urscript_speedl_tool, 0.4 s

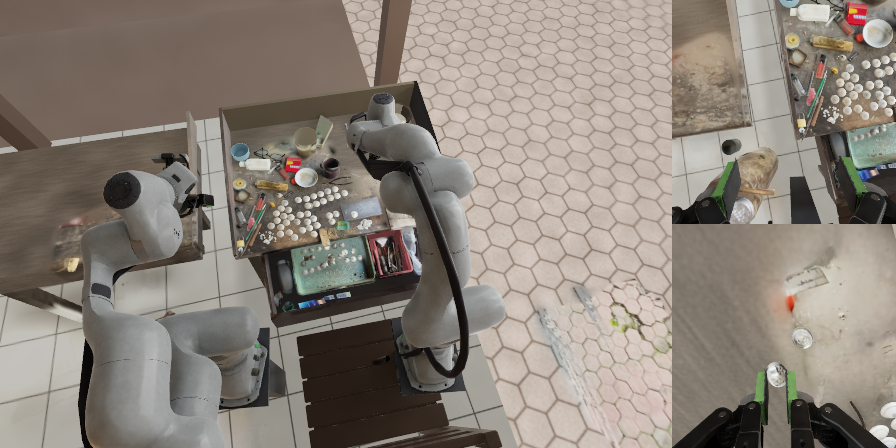R 146 1193 915, 0 100 1, -26 1 -97, 19. L -401 854 513, -3 89 46, 100 0 7, 88. Camera 1238, 0 88 47, 100 0 0

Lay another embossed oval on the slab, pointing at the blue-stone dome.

speedl(in_tool([0.126, 0.159, -0.005, 0.00, 0.00, -0.11]), a=5) # right
rq_move(255) # right
speedl(in_tool([0.000, 0.000, 0.000, 0.00, 0.00, 0.00]), a=5) # left
rq_move(0) # left
